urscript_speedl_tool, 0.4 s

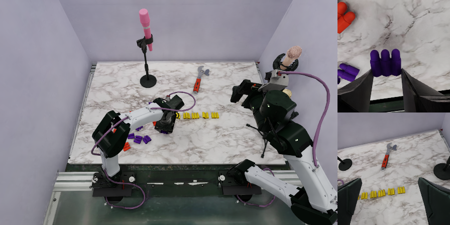R 291 544 420, 3 15 99, 98 18 -6, 87. L -19 888 411, 3 97 23, 97 3 -25, 40. Camera 947, 0 86 51, 100 0 0

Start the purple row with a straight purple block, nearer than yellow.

speedl(in_tool([0.000, 0.000, 0.000, 0.00, 0.00, 0.00]), a=5) # right
rq_move(0) # right
speedl(in_tool([-0.012, 0.019, 0.031, 0.08, 0.08, -0.35]), a=5) # left
rq_move(183) # left
